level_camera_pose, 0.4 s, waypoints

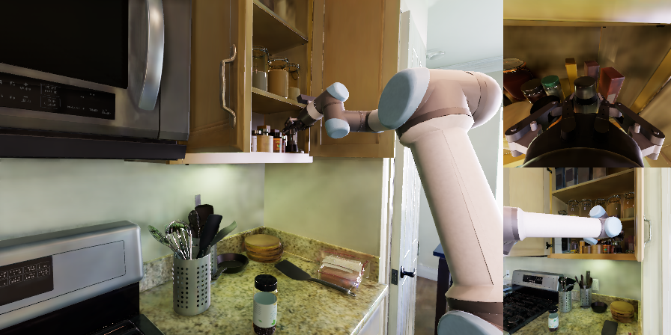R 171 -126 1124, -49 41 77, 85 1 53, 42. Camera 494, 0 4 100, 100 -2 0
R543468531451541577585501553042

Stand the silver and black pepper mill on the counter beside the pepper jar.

R560467505451540577585500553002
